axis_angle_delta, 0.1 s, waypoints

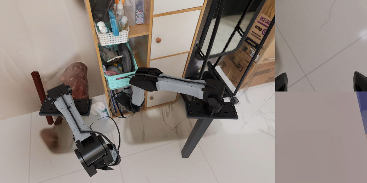R 283 83 148, 71 23 -67, 31 -95 0, 77. L -134 119 217, -7 -59 -81, -96 25 -9, 79. Camera -440 -9 1206, 61 1 -80, 2 -100 0

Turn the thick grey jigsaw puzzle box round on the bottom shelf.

right position: 0.4 -0.1 -0.2; rotation: -0.89 0.34 0.29 1.4; gripper: 1.5
left position: -0.1 0.1 0.0; rotation: -0.39 -0.71 -0.58 0.3; gripper: 8.0
